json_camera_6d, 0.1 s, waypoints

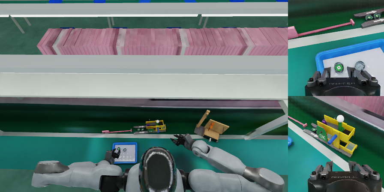R 235 337 1220, -41 0 91, 78 -53 35, 38. L -231 473 1313, 16 -8 98, 97 18 -15, 39. Camera 1383, -2 -57 -82
{"right": {"position": [0.235, 0.337, 1.220], "rotation": [-0.478, -0.851, -0.218, 0.776, -0.526, 0.349], "gripper": 0.038}, "left": {"position": [-0.231, 0.473, 1.313], "rotation": [0.165, -0.980, -0.111, 0.973, 0.180, -0.147], "gripper": 0.039}}

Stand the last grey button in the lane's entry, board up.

{"right": {"position": [0.235, 0.338, 1.220], "rotation": [-0.472, -0.857, -0.207, 0.782, -0.515, 0.351], "gripper": 0.038}, "left": {"position": [-0.229, 0.473, 1.323], "rotation": [0.176, -0.978, -0.114, 0.970, 0.192, -0.149], "gripper": 0.040}}
